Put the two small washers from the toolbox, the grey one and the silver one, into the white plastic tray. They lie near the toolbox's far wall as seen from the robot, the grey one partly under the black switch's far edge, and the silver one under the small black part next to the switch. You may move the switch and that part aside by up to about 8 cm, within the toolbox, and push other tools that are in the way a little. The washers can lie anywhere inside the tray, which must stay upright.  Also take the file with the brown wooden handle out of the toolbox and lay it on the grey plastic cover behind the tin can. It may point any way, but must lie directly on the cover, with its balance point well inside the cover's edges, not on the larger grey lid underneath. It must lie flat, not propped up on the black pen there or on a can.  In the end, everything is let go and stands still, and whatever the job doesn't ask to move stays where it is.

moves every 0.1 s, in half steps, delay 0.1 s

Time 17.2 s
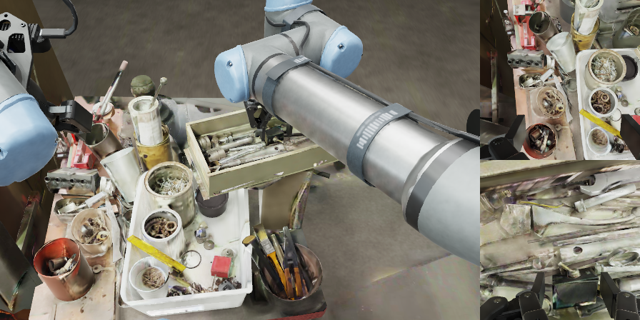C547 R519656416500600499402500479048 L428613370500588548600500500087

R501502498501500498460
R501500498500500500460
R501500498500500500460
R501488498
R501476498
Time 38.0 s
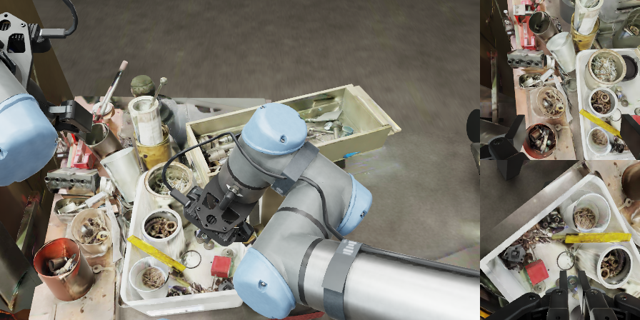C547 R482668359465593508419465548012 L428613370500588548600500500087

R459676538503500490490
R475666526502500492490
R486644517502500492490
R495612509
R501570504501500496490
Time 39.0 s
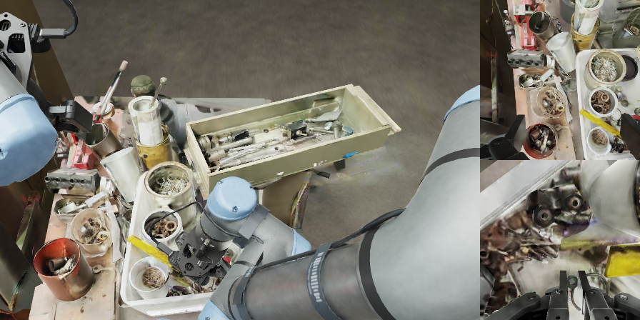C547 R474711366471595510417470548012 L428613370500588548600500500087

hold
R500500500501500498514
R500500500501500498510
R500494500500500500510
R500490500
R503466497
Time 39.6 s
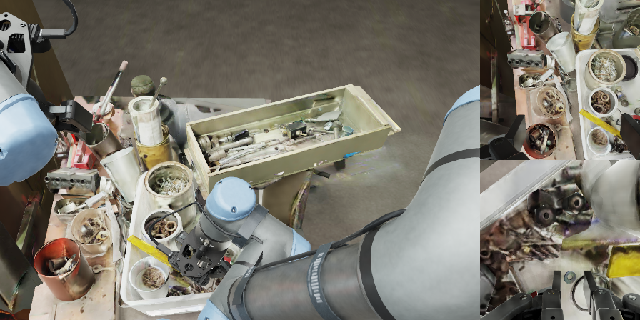C547 R475711366472595510417471548022 L428613370500588548600500500087

R506444494
R510406488
R513388485
R520372483501494496500
R524374482502488494500
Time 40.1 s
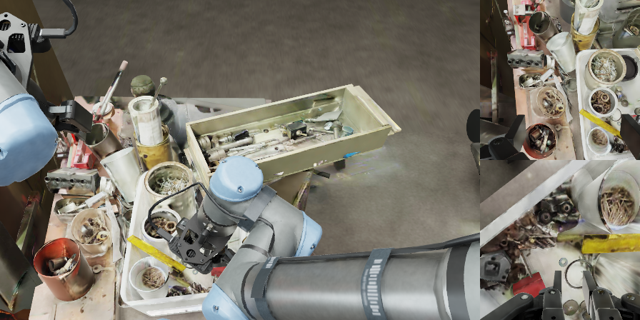C547 R477693364472596510417471548021 L428613370500588548600500500087

R527372485503482490500
R531376487502480492500
R537376501503480490500
R543380511501478490500
R549384532500472485500
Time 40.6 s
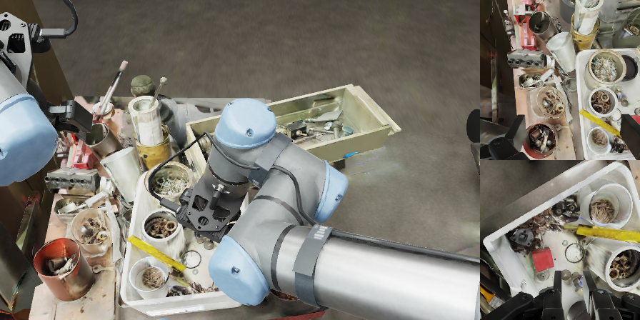C547 R485665362478597507409477535021 L428613370500588548600500500087

R552390541498466485500
R554396556499464483500
R555402561499464483500
R557404568499464483500
R557406568498464485500
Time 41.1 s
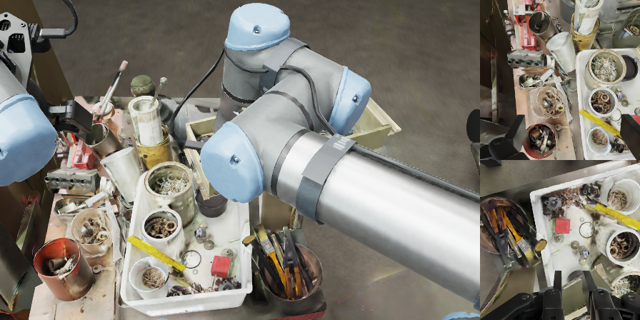C547 R497641373489599502401489509021 L428613370500588548600500500087

R557406568498466485500
R557406568499466483500
R537440543499478489500
R515476519499490496500
hold
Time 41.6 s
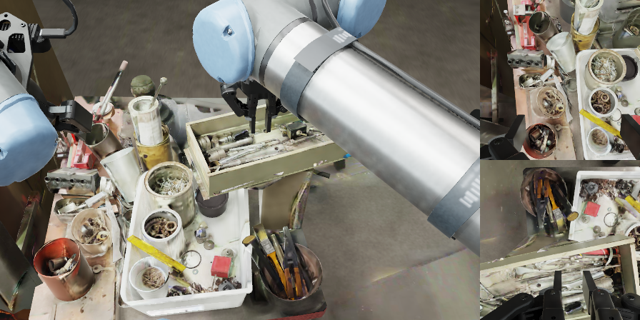C547 R508622386500600500401500485021 L428613370500588548600500500087

hold
hold
R499514518500498500500
R497552564500490500500
R502602622500480500500
R517646662500474500500
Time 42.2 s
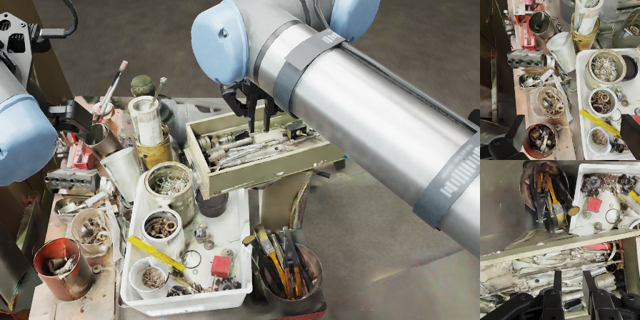C547 R508628393500600500402500482021 L428613370500588548600500500087

R536664668500472500500
R546654644498474499500
R538610595498482499500
R518552543500492500500
R505512512
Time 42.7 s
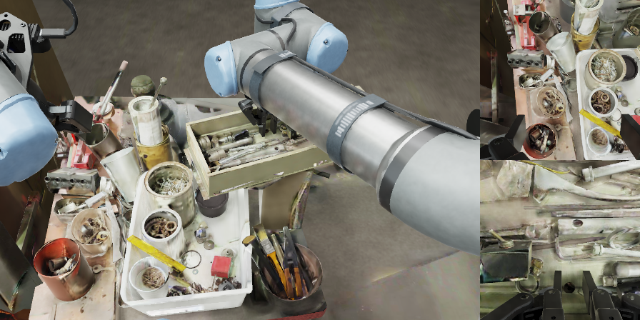C547 R515658423500600500407500464021 L428613370500588548600500500087

R501500498
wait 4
R500500500
R500502500
R499504502
R499504502
R499504502
R500504500
R500506500
R500506500
R499504502
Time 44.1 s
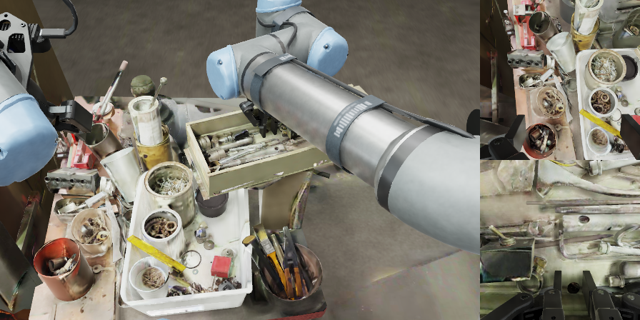C547 R516659424500600500407500464021 L428613370500588548600500500087

R500504500
R500500500
hold
R500498500
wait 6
R500502500500500500478
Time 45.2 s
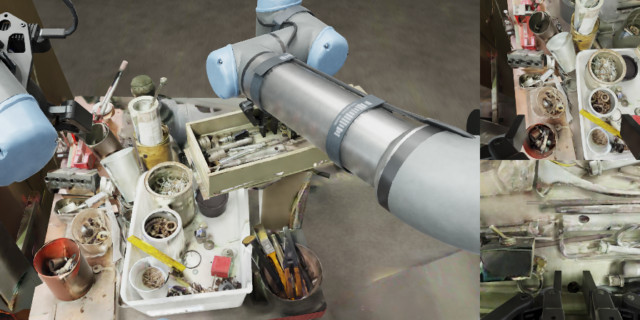C547 R516659424500600500407500464021 L428613370500588548600500500087

R500502500500500500478
R500502500500500500479
R501502498500500500493
hold
hold
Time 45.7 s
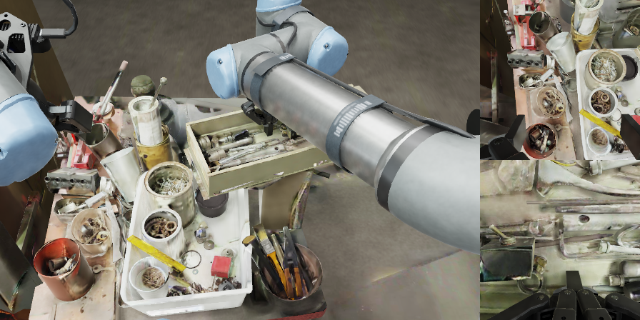C547 R516659424500600500407500464000 L428613370500588548600500500087

R501474496498504499500
R502450494498506499500
R502408492500512500500
R502392488502514501500
R499388470502526501500
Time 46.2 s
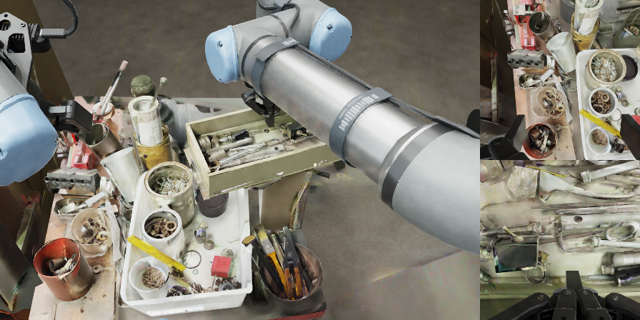C547 R516649423500600500405500468000 L428613370500588548600500500087

R495404455500534500500
R494412439500542500500
R492414437500542500500
R495446456502526501500
R497476482502510501500
